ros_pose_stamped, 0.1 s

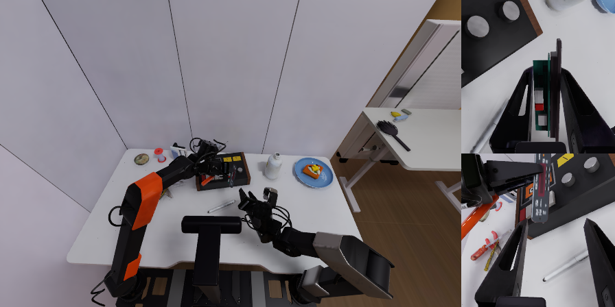R 280 -99 182, 92 31 -25, 7 -76 -65, 47. L 393 -39 164, 37 -68 -63, -33 -73 60, 22. Camera -83 -33 815, 66 0 -75, 2 -100 2
right_pose: {position: {x: 0.2798, y: -0.0988, z: 0.1819}, orientation: {x: -0.775, y: 0.162, z: -0.527, w: 0.309}}
right_gripper: {position: 0.0465}
left_pose: {position: {x: 0.3928, y: -0.0393, z: 0.1640}, orientation: {x: 0.900, y: -0.089, z: 0.239, w: 0.355}}
left_gripper: {position: 0.0220}

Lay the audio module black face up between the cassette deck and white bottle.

right_pose: {position: {x: 0.2861, y: -0.0939, z: 0.1794}, orientation: {x: -0.773, y: 0.163, z: -0.527, w: 0.312}}
right_gripper: {position: 0.0460}
left_pose: {position: {x: 0.3878, y: -0.0475, z: 0.1672}, orientation: {x: 0.897, y: -0.083, z: 0.234, w: 0.365}}
left_gripper: {position: 0.0112}
